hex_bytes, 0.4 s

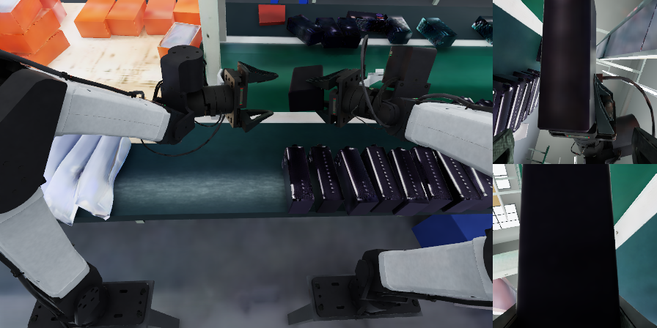R 161 370 452, -65 37 66, 20 93 -31, 48. L 60 361 427, 94 12 31, 3 -96 29, 80. Camera 563, 3 82 57, 100 -3 0

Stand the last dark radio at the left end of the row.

6D37CD7B388275683BF5C82D7FB76E76F7D07FB2E3
